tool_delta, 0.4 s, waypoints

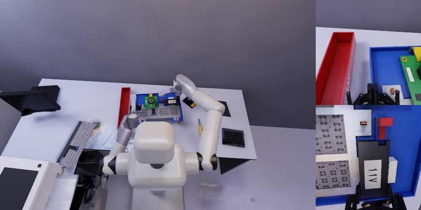R 149 1189 745, 0 100 9, -6 -9 99, 52. L -180 1200 711, -5 56 83, 100 -1 6, 4. Camera 1288, 0 86 51, 100 0 0

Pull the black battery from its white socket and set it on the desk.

R500485496501500500459 L500500500500500500496
